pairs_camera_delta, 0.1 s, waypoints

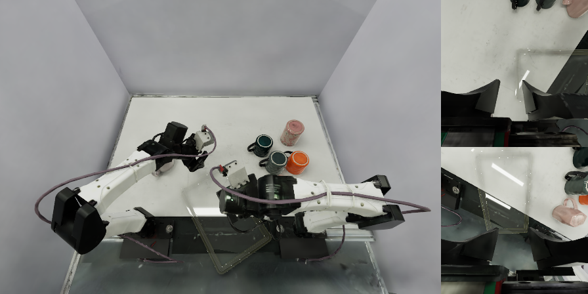R 66 190 626, -22 12 97, 87 -42 25, 69. L -86 52 789, 61 9 79, 50 73 -47, 53. Camera 858, 0 -51 -86

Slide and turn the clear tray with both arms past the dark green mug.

R: position x=-20 y=+41 z=+10 rotation rx=-0.1 ry=-0.2 rz=+1.1 grip=-1 | L: position x=+20 y=+13 z=+21 rotation rx=+3.9 ry=+2.9 rz=-3.7 grip=-1
